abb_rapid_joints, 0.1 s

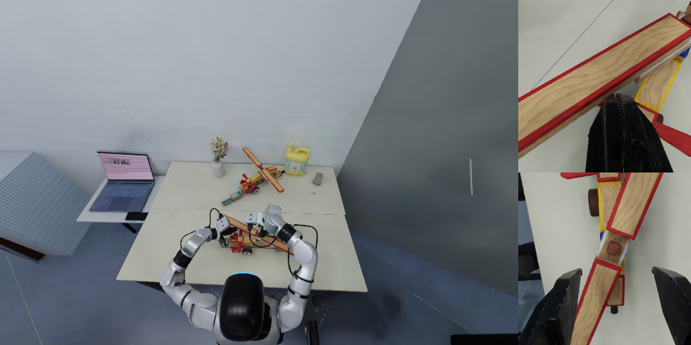R joints -128 -43 96 19 55 54 75, 309 -40 241, 1 25 -97, 100 -7 0, 51. L joints -50 65 -21 -12 -56 49 -37, 334 86 179, 41 -75 -52, -88 -48 0, 0. Camera -57 -44 1066, 65 2 -76, 3 -100 -1
T_ROB_R: MoveAbsJ [-128.3,-43.0,95.9,19.2,54.7,53.8,75.1], vmax, fine, tool0;
T_ROB_R: g_MoveTo 50.8;
T_ROB_L: MoveAbsJ [-50.3,64.5,-21.3,-12.1,-56.1,49.4,-37.4], vmax, fine, tool0;
T_ROB_L: g_MoveTo 0.0;

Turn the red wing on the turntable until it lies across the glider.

T_ROB_R: g_MoveTo 51.7;
T_ROB_L: MoveAbsJ [-56.6,59.7,-26.0,-4.1,-51.4,48.7,-39.7], vmax, fine, tool0;
